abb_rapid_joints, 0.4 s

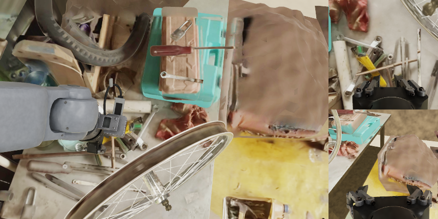R joints -117 71 72 135 23 -33 -37, 297 -343 133, 77 19 -61, 26 -97 3, 90. L joints 115 61 -57 -108 -65 30 24, 443 180 114, 11 -2 -99, -99 4 -11, 33. Camera 211 -10 911, 40 5 -91, 12 -99 0
T_ROB_R: MoveAbsJ [-116.8,71.0,71.6,134.5,22.6,-32.8,-37.2], vmax, fine, tool0;
T_ROB_R: g_MoveTo 89.8;
T_ROB_L: MoveAbsJ [115.2,61.2,-56.7,-107.7,-64.8,30.3,24.2], vmax, fine, tool0;
T_ROB_L: g_MoveTo 33.5;

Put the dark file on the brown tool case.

T_ROB_L: MoveAbsJ [111.1,53.4,-40.8,-116.6,-48.0,14.8,23.4], vmax, fine, tool0;
T_ROB_L: g_MoveTo 27.8;
